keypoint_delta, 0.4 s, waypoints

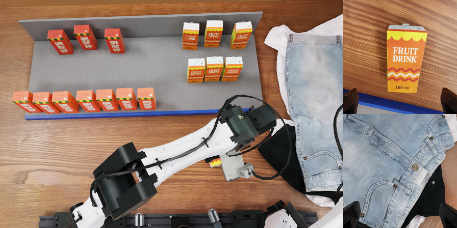R 452 693 90, 49 82 29, 52 -1 -85, 68. L 120 803 168, -1 100 8, -94 2 -34, 76. Camera 901, -2 95 31, 100 2 0

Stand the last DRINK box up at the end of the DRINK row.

R499498500500500504504500496 L500519489486496513498500507
